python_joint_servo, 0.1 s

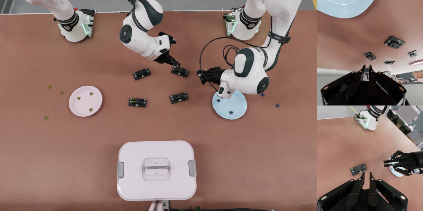R joints 33 26 29 -117 51 163 -129, 315 95 148, -12 60 -79, 68 63 37, 19. L joints -19 18 -3 -128 -45 113 -29, 354 221 119, -52 -52 -68, 65 -76 8, 16. Camera 869 28 1034, -35 -3 -94, -1 100 -2
right.servo_j([0.579, 0.445, 0.499, -2.043, 0.889, 2.841, -2.246])
right.gripper.move(0.019)
left.servo_j([-0.326, 0.312, -0.048, -2.230, -0.791, 1.970, -0.506])
left.gripper.move(0.016)

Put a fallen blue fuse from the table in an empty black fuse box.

right.gripper.move(0.018)
left.servo_j([-0.339, 0.399, -0.075, -2.138, -0.832, 1.903, -0.585])
left.gripper.move(0.000)
